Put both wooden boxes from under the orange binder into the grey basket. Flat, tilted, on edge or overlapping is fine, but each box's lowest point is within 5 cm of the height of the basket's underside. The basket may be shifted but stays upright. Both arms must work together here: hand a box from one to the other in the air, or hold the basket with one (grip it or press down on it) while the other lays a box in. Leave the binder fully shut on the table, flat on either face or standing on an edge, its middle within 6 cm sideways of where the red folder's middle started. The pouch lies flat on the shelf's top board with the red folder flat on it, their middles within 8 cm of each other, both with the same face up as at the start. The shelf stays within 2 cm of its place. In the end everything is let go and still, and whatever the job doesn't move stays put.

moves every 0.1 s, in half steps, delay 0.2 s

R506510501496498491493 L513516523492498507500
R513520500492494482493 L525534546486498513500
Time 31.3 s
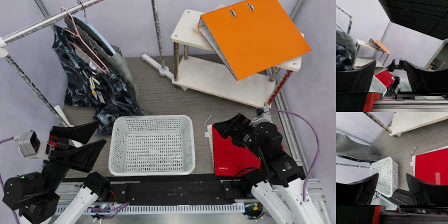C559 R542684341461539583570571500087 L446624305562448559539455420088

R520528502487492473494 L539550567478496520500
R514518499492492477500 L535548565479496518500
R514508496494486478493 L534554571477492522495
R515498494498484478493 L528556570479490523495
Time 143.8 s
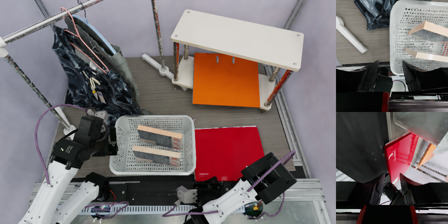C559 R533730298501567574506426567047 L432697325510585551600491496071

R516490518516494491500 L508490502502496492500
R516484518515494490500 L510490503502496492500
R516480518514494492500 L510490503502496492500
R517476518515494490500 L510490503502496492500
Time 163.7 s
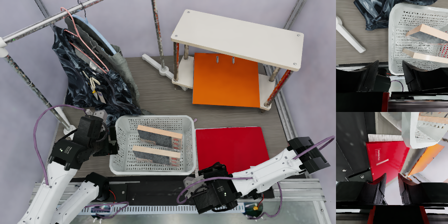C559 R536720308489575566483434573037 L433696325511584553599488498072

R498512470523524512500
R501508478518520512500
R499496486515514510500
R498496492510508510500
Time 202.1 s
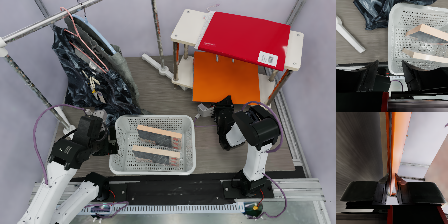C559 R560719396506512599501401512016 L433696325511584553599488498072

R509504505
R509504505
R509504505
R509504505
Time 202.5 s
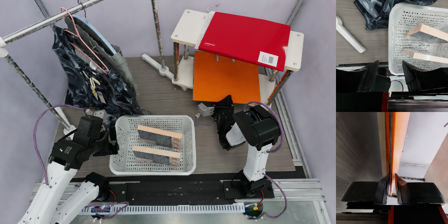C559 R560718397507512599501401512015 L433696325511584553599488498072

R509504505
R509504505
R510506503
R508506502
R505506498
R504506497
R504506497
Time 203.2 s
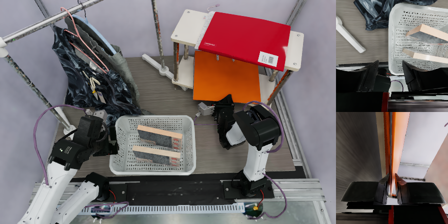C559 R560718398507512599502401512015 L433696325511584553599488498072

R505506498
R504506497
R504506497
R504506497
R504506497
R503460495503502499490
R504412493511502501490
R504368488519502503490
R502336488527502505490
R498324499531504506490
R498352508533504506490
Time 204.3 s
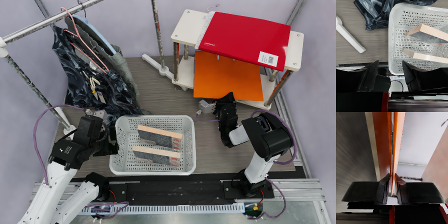C559 R561710396507513599502401513014 L433696325511584553599488498072

R496336520536508508490
R495336529535512510490
R496348525535510510490
R495330529539512512490
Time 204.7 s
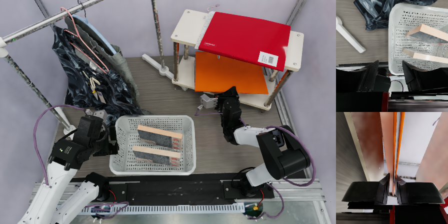C559 R561699397508514599501401514014 L433696325511584553599488498072

R497344519542510514490
R497350514544510515490
R500338516542508518490
R500342513545508518490
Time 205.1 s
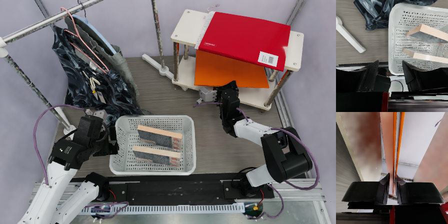C559 R560695400511520597499402520014 L433696325511584553599488498072

R501346512547508519490
R504336518545508522490
R505338516548508521490
R503342515548508521490
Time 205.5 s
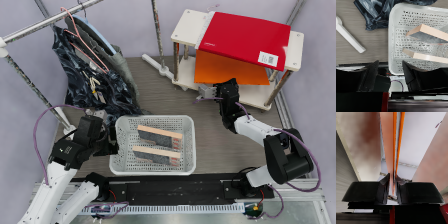C559 R560692401511523597498403524014 L433696325511584553599488498072

R502350508552508521490
R503354506555506521490
R505354507555508521490
R505354507555508521490
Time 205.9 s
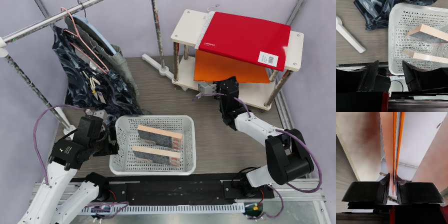C559 R560691402512526596499404527014 L433696325511584553599488498072

R502354508556506519490
R504354509556506519490
R504354509556508519490
R502354508556506519490
R502354508556506519490
R504354509556506519490
R504352509556506519490
R500500500500500500490
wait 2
R498486504
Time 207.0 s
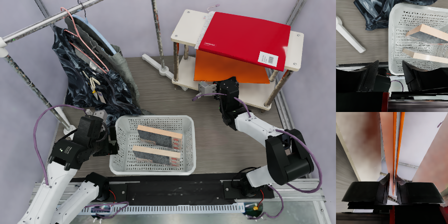C559 R560691402512527595500404528014 L433696325511584553599488498072

R495482504508498498490
R497480505508498498490
R495478504508498498490
R489436487513500505490
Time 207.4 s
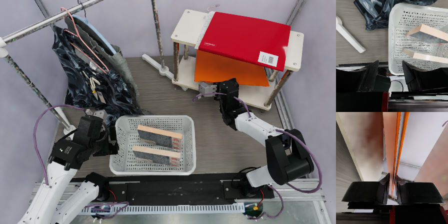C559 R560693401512530595501405530014 L433696325511584553599488498072

R479394468519502510490
R472370451517502514490
R465352442518502517490
R463352442516502520490
R469360440514504524490
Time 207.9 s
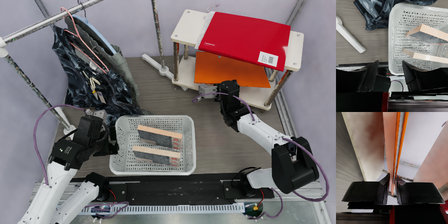C559 R559689396512534593500406534014 L433696325511584553599488498072

R482366438512508529490
R490364435512512532490
R499362436513514534490
R500358436515516535490
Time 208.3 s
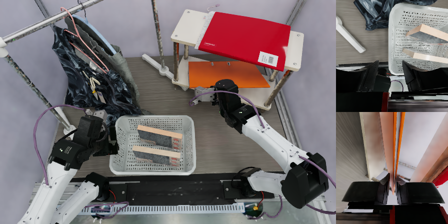C559 R553681385506545589500411545014 L433696325511584553599488498072

R507356438517516536490
R508356439516514538490
R515362435513514539490
R516368433510512540490
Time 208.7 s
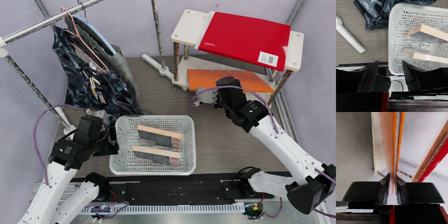C559 R552672373504556583506417556014 L433696325511584553599488498072

R517388432502510542490
R515408431497510544490
R518440433491510543490
R522466439486512538490
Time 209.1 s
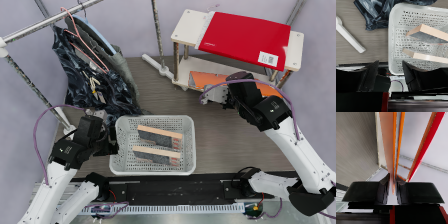C559 R555660361500563578516423562014 L433696325511584553599488498072

R537488449482516529490
R546498457481518519490
R529486480494514515490
R533488493497508505490
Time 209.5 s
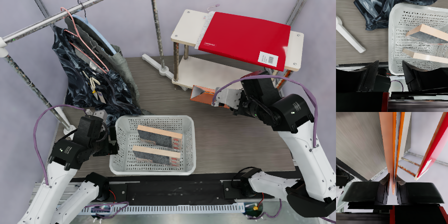C559 R563661346498579561527441576014 L433696325511584553599488498072

R538492505500502496490
R531486514506500497490
R543494512502496488490
R547506505495490479490
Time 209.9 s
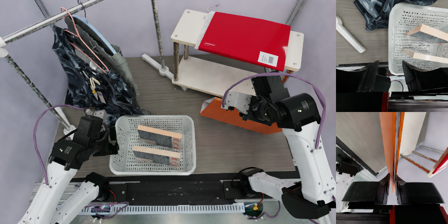C559 R569665340502586551531451581014 L433696325511584553599488498072

R535504512500490484490
R537516504493490483490
R534524500488488484490
R527520508493490487490
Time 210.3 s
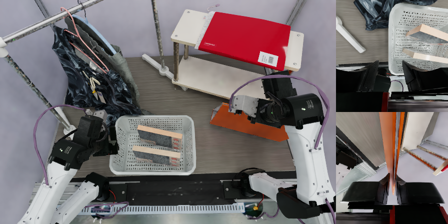C559 R577667336508590542526457586014 L433696325511584553599488498072

R519526506490492493490
R507530504488492496490
R502532501489494499490
R498532499490496501490
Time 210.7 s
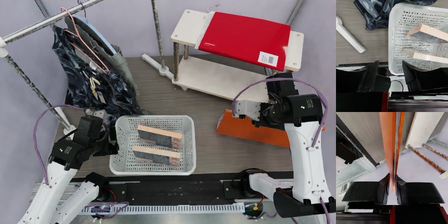C559 R581671335511593536522462590014 L433696325511584553599488498072

R499528497491498500490
R499524497493500501490
R501518498
R501518498496500500490
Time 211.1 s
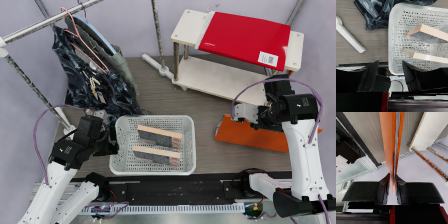C559 R580675333509595530520469593014 L433696325511584553599488498072

R502520496496500500490
R500522496494500499490
R500522496493502501490
R501520498
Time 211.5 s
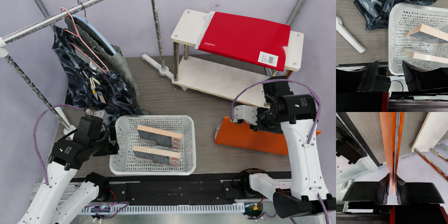C559 R580677332508596528520471594014 L433696325511584553599488498072

R502518501494502499490
R501518503
R501516503
R501516503
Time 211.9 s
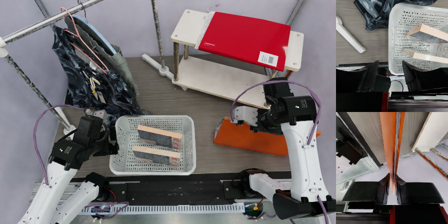C559 R580678332508596528521471594014 L433696325511584553599488498072

R501516503
R501516503
R501516503
R501516503
R501516503
R503514504
R502514505
R500510504
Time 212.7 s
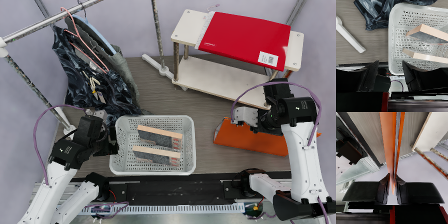C559 R580678331508595529521470593014 L433696325511584553599488498072

R500510504
R500510504
R500510504
R500510504
R500510504
R500510504
R500510504
R500510504
R500510504
R500510504496500500520
R500510504496500500520
R500510504496500500519
R499500506
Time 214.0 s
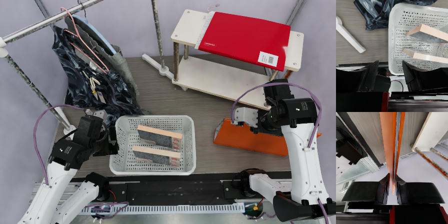C559 R580678331508596528520471593023 L433696325511584553599488498072

R499496506
R499496502
R499496502
R499508506501500503500
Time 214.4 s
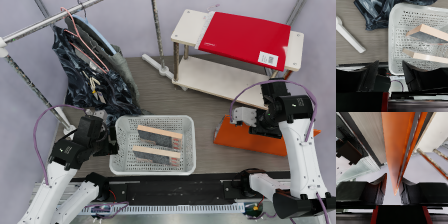C559 R580680332509596525520474594033 L433696325511584553599488498072

R501522512499500502500
R500534516496500503500
R499540518
R499526515499500502466
R498514512501500503466
R496510503496500503478
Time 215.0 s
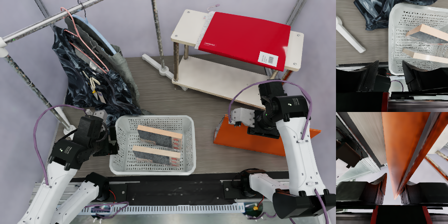C559 R581684334509597524520475595028 L433696325511584553599488498072

R497510501496500503480
R497510501496500503480
R497510501496500503480
R497510501
R497510501
R499498502499500502490
R499486502
R498488495496500503490
R499488488495500502490
R499490481495500502490
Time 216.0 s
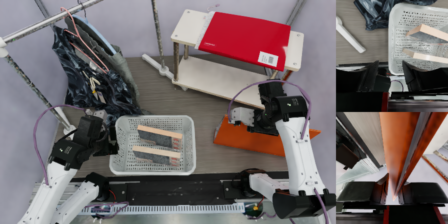C559 R581685334509597524520474595020 L433696325511584553599488498072

R500496479494500503490
R499502477491500504490
R498506474489502503490
R496510473488500505490
R496510473488500505490
R496510473488500505490
R498510474489500503490
R498510474489500503490
R498510474489500503490
R498510474488500505490
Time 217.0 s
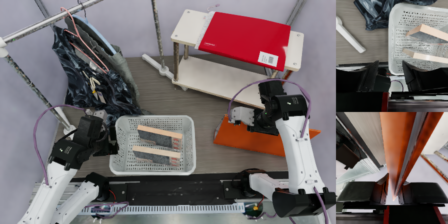C559 R581685334509597524520475595020 L433696325511584553599488498072

R497510476488500505490
R496508478489500503490
R497508480489500503490
R497508480489500503490
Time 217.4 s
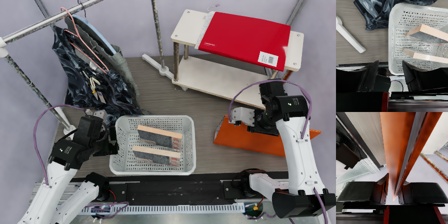C559 R581685334508597524520475595020 L433696325511584553599488498072

R497508480489500503490
R497508480489500503490
R497508480489500503490
R497508480489500503490
R497508480489500503490
R495508479489500503490
R497508480489500503490
R496508482489500503490
R495494479495500502490
R495478477502500501490
R493472471504500500490
R494466469507502499490
R492472468510502499490
R494480474512502499490
R497480489516502500490
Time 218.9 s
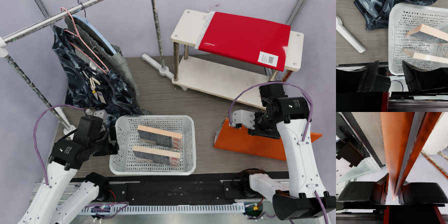C559 R580685330508598520520479596020 L433696325511584553599488498072

R499488497514504499490
R500496500508504498490
R500500504505502498490
R502502505505502498490
